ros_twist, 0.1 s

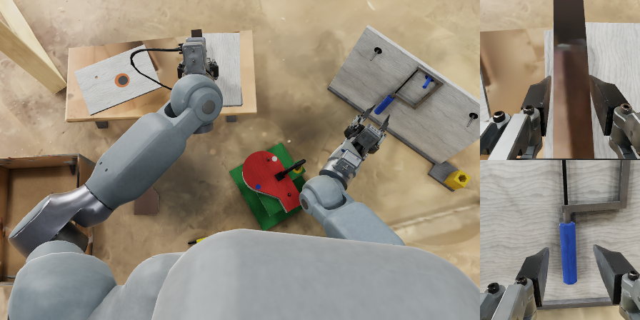R 477 -284 131, 82 -51 -26, -53 -85 -1, 42. L 541 190 201, 62 14 -77, 18 -98 -3, 34. Camera 103 41 1190, 20 2 -98, 11 -99 0

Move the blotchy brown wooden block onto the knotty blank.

right_twist: {linear: {x: 0.000, y: 0.000, z: 0.000}, angular: {x: 0.00, y: 0.00, z: 0.00}}
right_gripper: {position: 0.043}
left_twist: {linear: {x: -0.061, y: 0.276, z: 0.023}, angular: {x: 0.19, y: 0.21, z: -0.85}}
left_gripper: {position: 0.000}
